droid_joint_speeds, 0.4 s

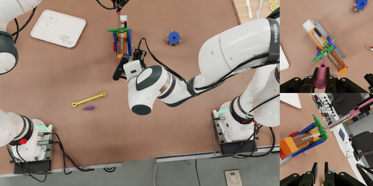R joints 70 5 12 -133 -77 112 72, 279 -45 260, 90 -1 -44, 38 -47 79, 19. L joints -44 25 -7 -71 4 93 -9, 446 20 376, -2 3 -100, -67 -74 -1, 19. Camera -210 -24 1088, 33 -2 -94, -9 -100 -1

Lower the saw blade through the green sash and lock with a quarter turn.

[0.00, 0.00, 0.00, 0.00, 0.00, 0.00, 0.00, 0.80, 0.00, -0.01, 0.00, -0.06, 0.00, 0.05, 0.00, 1.00]
